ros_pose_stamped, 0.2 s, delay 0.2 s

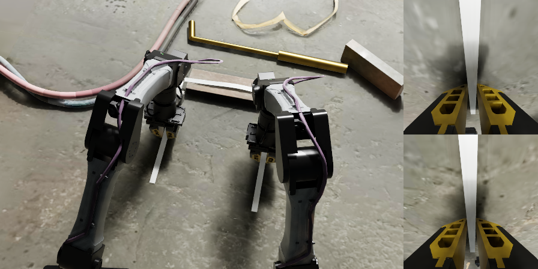R 329 -173 25, -16 2 -99, -17 -99 1, 14. L 397 81 13, -17 3 -99, -17 -99 0, 14. Camera -331 -41 1246, 51 2 -86, 4 -100 0
right_pose: {position: {x: 0.3293, y: -0.1731, z: 0.0250}, orientation: {x: -0.993, y: 0.085, z: 0.080, w: 0.004}}
right_gripper: {position: 0.0139}
left_pose: {position: {x: 0.3975, y: 0.0806, z: 0.0133}, orientation: {x: -0.993, y: 0.085, z: 0.084, w: 0.007}}
left_gripper: {position: 0.0139}

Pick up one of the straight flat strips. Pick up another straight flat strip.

right_pose: {position: {x: 0.3244, y: -0.1736, z: 0.0228}, orientation: {x: -0.993, y: 0.088, z: 0.084, w: 0.003}}
right_gripper: {position: 0.0000}
left_pose: {position: {x: 0.3940, y: 0.0820, z: 0.0129}, orientation: {x: -0.993, y: 0.085, z: 0.087, w: 0.008}}
left_gripper: {position: 0.0000}
